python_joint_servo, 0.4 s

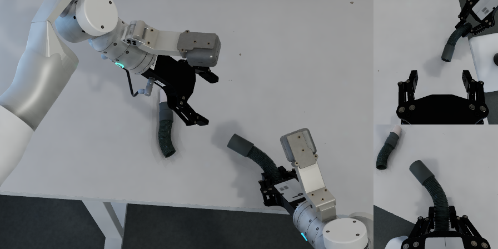R joints 8 23 -31 -125 59 64 -43, 403 -52 81, 63 31 -71, 43 -90 -1, 24. L joints -82 37 76 -67 -33 16 -79, 492 78 187, -10 -70 -71, -99 14 1, 72. Camera 86 77 1062, 38 3 -93, 8 -100 0
right.servo_j([0.135, 0.399, -0.548, -2.187, 1.030, 1.125, -0.756])
right.gripper.move(0.024)
left.servo_j([-1.438, 0.639, 1.333, -1.171, -0.573, 0.278, -1.387])
left.gripper.move(0.072)

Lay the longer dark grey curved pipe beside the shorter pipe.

right.servo_j([0.581, 0.568, -0.673, -2.050, 1.249, 1.178, -0.493])
right.gripper.move(0.009)
